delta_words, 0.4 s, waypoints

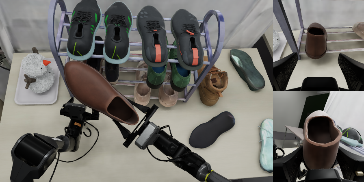R 19 698 263, -80 -11 59, 59 -37 72, 73. L -154 955 402, 10 35 93, 99 1 -11, 97. Camera 1046, 8 90 44, 100 -9 0

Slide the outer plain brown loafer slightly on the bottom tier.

R right 0 tipaway 0 close 40 L left 1 up 4 ccw 1 open 1
